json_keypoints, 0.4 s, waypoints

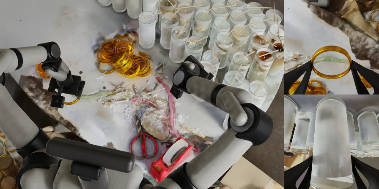R 544 -211 196, 52 -47 -72, 66 75 -2, 69. L 410 272 96, 1 0 -100, -4 100 0, 78. Camera -267 -163 1260, 53 12 -84, 22 -98 0
{"right": {"points": [482.0, -154.5, 282.3, 514.5, -244.4, 197.1, 573.4, -177.4, 195.6]}, "left": {"points": [409.8, 271.6, 216.2, 408.6, 320.4, 96.2, 412.3, 222.7, 96.2]}}

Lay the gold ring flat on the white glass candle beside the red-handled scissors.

{"right": {"points": [482.0, -154.8, 282.5, 528.1, -229.3, 197.0, 559.9, -193.0, 196.2]}, "left": {"points": [410.1, 272.0, 220.2, 409.8, 300.9, 100.3, 412.0, 244.0, 100.1]}}
